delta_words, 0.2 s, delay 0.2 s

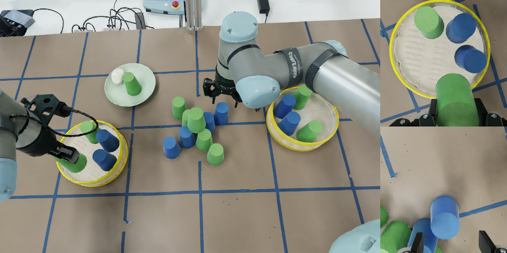R 79 691 387, 0 100 0, 97 0 -24, 68. L -362 616 192, 0 100 0, 95 0 -31, 47. Camera 813, -4 91 40, 100 5 0

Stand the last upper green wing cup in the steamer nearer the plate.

R left 5 down 5 away 3 open 1 L left 6 down 4 near 2 tipaway 0 close 40
